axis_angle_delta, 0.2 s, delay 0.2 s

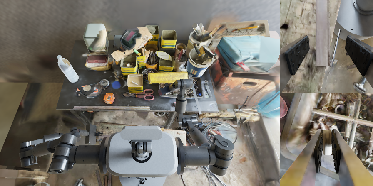R 542 -193 48, 33 12 -94, 34 -94 0, 11. L 237 381 -271, 6 -48 -88, -99 -13 0, 55. Camera -109 -4 1235, 47 2 -88, 1 -100 -1

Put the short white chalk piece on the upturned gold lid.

right position: 1.0 5.6 5.3; rotation: 0.35 -0.81 0.47 7.1; gripper: 0.6
left position: 0.0 0.0 0.0; gripper: 5.4
